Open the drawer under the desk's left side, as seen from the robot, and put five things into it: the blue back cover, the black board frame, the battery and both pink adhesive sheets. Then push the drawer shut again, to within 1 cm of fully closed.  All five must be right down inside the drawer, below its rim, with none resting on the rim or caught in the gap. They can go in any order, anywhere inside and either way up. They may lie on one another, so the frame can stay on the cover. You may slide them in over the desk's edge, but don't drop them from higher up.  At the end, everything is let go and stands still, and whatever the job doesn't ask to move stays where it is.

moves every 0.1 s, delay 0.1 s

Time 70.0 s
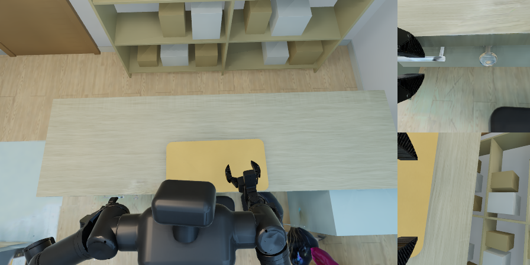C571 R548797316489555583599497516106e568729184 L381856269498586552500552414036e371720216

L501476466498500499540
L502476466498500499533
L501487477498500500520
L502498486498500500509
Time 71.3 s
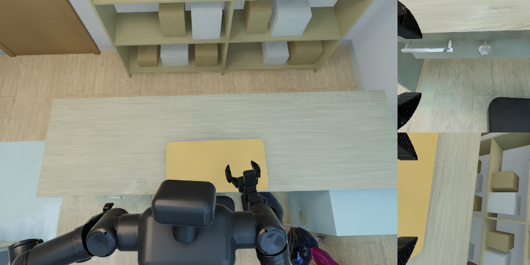C571 R548797316489555583599497516106e568729184 L382847258498586551501551414080e366710216

hold
hold
hold
hold
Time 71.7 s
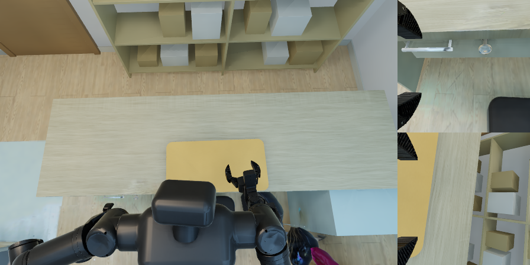C571 R548797316489555583599497516106e568729184 L382847258498586551501551414080e366710216

hold
hold
hold
hold
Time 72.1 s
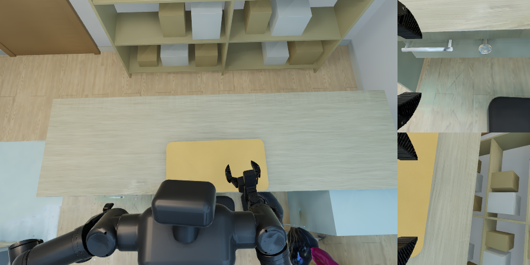C571 R548797316489555583599497516106e568729184 L382848258498586551501551414080e366710216

hold
hold
hold
hold
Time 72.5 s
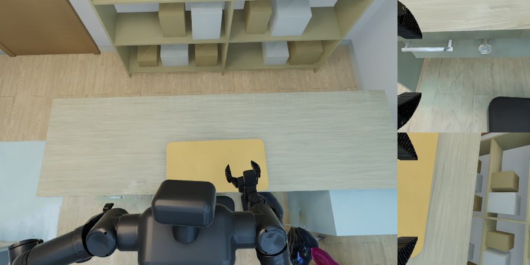C571 R548797316489555583599497516106e568729184 L382848258498586551501551414080e366710216

done
